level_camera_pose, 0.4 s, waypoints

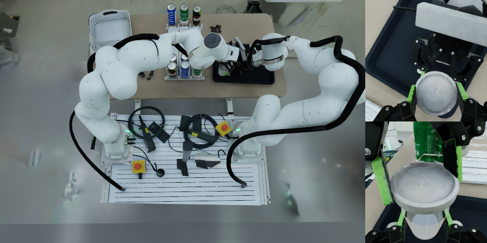R 251 1118 605, -90 41 -14, -15 0 99, 57. L 253 1044 605, 37 91 21, 49 0 -87, 67. Camera 1151, 0 97 24, 100 0 0
R563779401410541486485500599057 L563761401537591521549500413067

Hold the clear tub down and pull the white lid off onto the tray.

R563781401410543487486500599080 L564761405536591522552500414026
